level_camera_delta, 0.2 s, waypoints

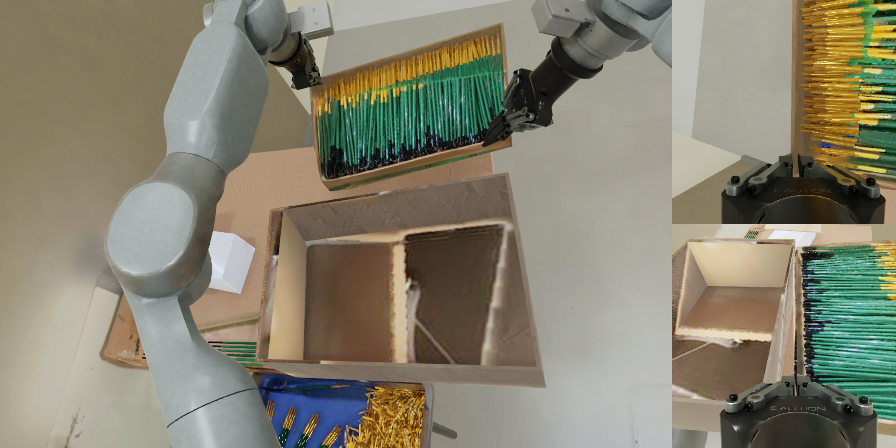R -32 678 462, -69 72 -5, -5 2 100, 3. L -312 672 676, -8 92 40, 2 40 -92, 8. Camera 858, -34 83 45, 92 38 0

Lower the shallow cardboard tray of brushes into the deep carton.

R497473472500500495497 L498473474499500500492
